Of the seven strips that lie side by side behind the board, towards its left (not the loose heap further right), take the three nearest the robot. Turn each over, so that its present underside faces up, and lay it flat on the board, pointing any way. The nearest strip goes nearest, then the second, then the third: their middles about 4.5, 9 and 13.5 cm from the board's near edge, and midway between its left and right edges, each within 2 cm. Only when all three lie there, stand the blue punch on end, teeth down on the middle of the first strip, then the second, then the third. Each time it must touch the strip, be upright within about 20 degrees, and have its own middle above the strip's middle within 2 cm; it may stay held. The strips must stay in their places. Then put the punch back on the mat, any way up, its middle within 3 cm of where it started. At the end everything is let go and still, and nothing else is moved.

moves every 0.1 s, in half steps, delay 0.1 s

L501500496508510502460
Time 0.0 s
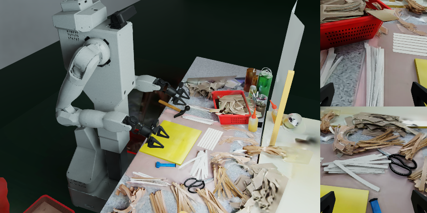C534 R510784590589533470468500405089e361778645 L546793705587540470468497405089e395777751

L499500489513518506460
L507498483521526506460
L510498474525532507460
L514496458527538508461
L519498456531540509477
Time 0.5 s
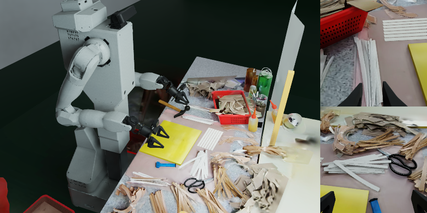C534 R510784590589533470468500405089e361778645 L546794700574553459447509416003e407778763

L525500445533544508500
L529504438538548511500e671490586
L538508430542552513500e706480580
L546510422548558514500e738464569
L555516414554564516500e714490490
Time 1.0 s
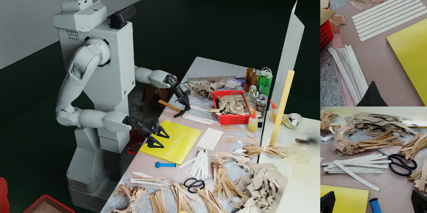C534 R510784590589533470468500405089e361778645 L550796687555569453423521440000e435778776

L562524404559570518500e728486455
L574530397565574519500e760466448
L578538385570582525500e788442437
L593548392578588525500e804422423
L612558404586594526500e814404403
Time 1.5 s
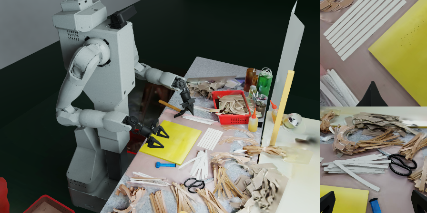C534 R510784590589533470468500405089e361778645 L555801673537581454408524468000e459776774

L623566417590598527500e813392386
L631578430598604529500e806382368
L637580453600606528500e793374362
L643582476605606527500e783366356
L639578495603602524500e763366359
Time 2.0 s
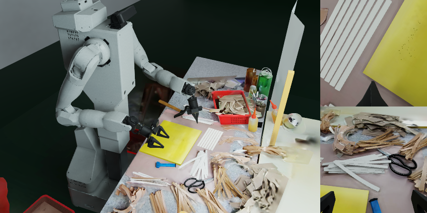C534 R510784590589533470468500405089e361778645 L561808662520590460402521498000e481771766

L631572514603600524500e741366363
L622560526594586520500e711376379
L611548535583572516500e681386395
L603532541574558511500e651400413
L591516544560546507500e621414430
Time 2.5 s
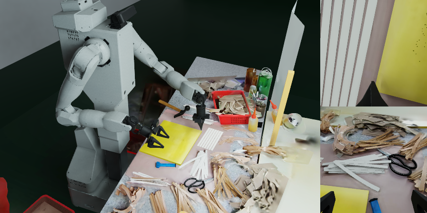C534 R510784590589533470468500405089e361778645 L568818659505598480405511530000e499763757

L576504539548534506500e594430444
L559494528532522503500e566450461
L538488511516512501500e538470476
L516490496
L493500489
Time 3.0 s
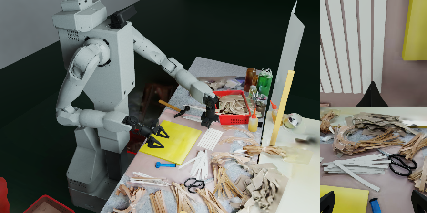C534 R510784590589533470468500405089e361778645 L580817666501600500410501544000e512754750

L486508492
L488506492
L488506492
L490504493
L493502494
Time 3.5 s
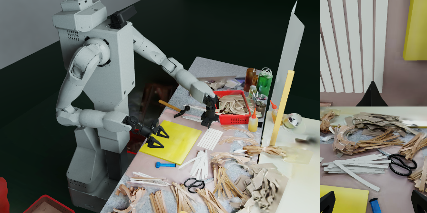C534 R510784590589533470468500405089e361778645 L578818665501600500410501544000e512754750

L497500497
hold
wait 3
L496504501
L489506501
L487508502
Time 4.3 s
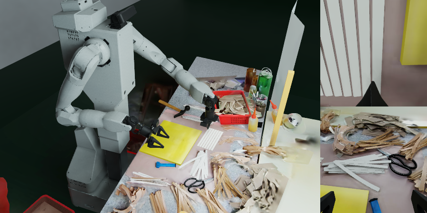C534 R510784590589533470468500405089e361778645 L577818664500600500411500545000e511755750

L491512503
L499516504
L501512502e508492502
L501512502e510490503
L503510503
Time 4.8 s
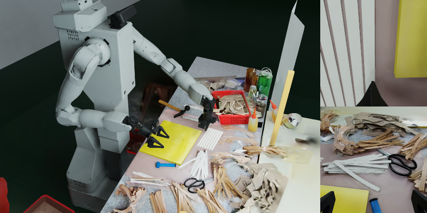C534 R510784590589533470468500405089e361778645 L573823663499600499412499547000e510755750

L513502504
L512504503
L508508502
L506506502
L504508501
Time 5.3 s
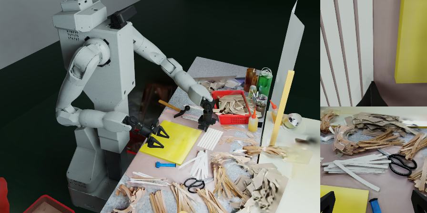C534 R510784590589533470468500405089e361778645 L575824664500600500411500545000e511755750

L504510501
L504510501
L500500500
L500500500500500500500
hold
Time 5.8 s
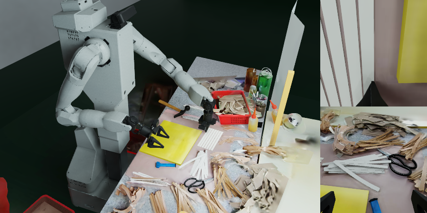C534 R510784590589533470468500405089e361778645 L575824664500600499411500545000e510755750

hold
L499506502
L497510503
L490510505
L485508510
L480510511
L474510511
L486496506
L501480502
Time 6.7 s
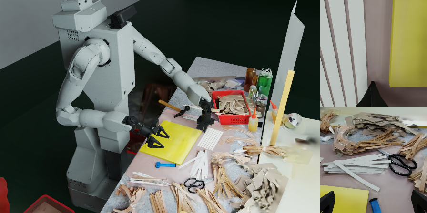C534 R510784590589533470468500405089e361778645 L572825664500600499411500546000e509756752

L508480500
L511486499
L506494502
L505496504
L503498503
